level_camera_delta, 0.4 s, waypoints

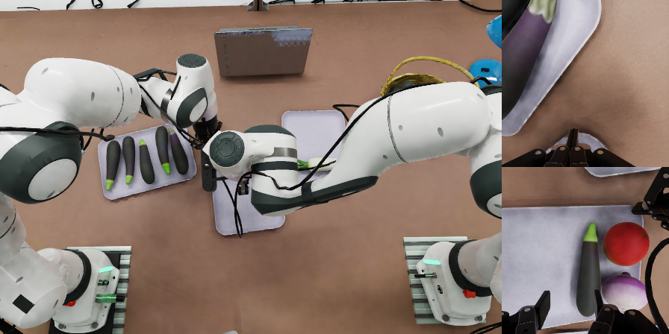R -25 919 297, 6 98 19, -10 -18 98, 53. L -141 997 408, -1 97 -24, 58 20 79, 0. Camera 1025, 0 95 32, 100 0 0

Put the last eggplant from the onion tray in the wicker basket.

R483500504506504500501 L500506499500500501501
